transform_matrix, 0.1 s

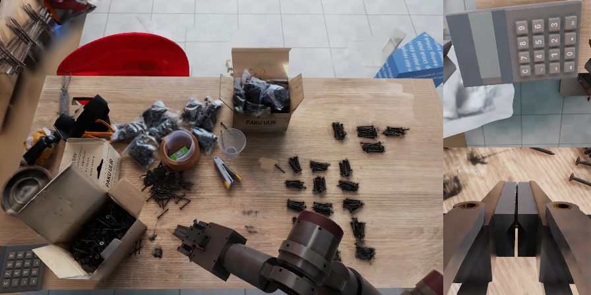R 363 76 46, 30 54 -79, 87 -48 0, 1. L 314 474 124, -1 1 -100, -2 -100 -1, 83. Camera 266 -14 757, 40 0 -91, 0 -100 1
right matrix: 0.381 0.875 0.300 0.363 0.689 -0.485 0.538 0.076 0.616 0.002 -0.787 0.046; gripper: 0.001
left matrix: 1.000 -0.018 -0.008 0.314 -0.018 -1.000 0.013 0.474 -0.008 -0.013 -1.000 0.124; gripper: 0.083

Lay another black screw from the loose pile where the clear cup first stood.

right matrix: 0.380 0.875 0.300 0.372 0.682 -0.485 0.547 0.062 0.624 -0.003 -0.781 0.054; gripper: 0.000
left matrix: 1.000 -0.017 -0.008 0.314 -0.017 -1.000 0.013 0.474 -0.008 -0.013 -1.000 0.124
